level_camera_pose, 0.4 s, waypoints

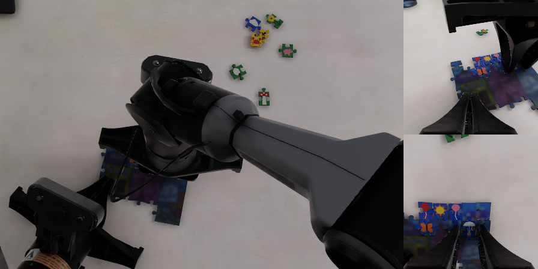R 9 814 224, 1 100 0, 99 -1 -17, 19. L -74 820 195, 37 50 78, 90 1 -44, 1. Camera 831, 5 95 31, 100 -6 0
R502704306501600500599499483019 L481705299537550578590501456001

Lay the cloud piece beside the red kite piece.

R505696313500600501600500503018 L481705299537551577590501456001
